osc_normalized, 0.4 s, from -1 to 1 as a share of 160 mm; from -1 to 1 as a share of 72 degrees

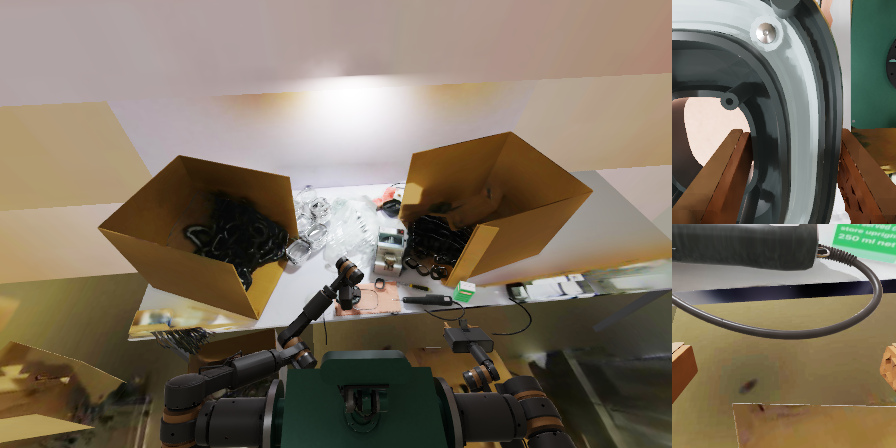R 360 -431 50, 79 0 -61, 0 -100 0, 72. L 463 0 73, 0 -9 -100, -100 4 0, 29. Camera -108 50 1204, 66 -1 -75, -2 -100 -1

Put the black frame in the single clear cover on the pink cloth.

[0.000, 0.000, 0.000, 0.000, 0.000, 0.000, -1.00, -0.020, -0.264, -0.010, -0.001, -0.002, -0.009, 0.40]
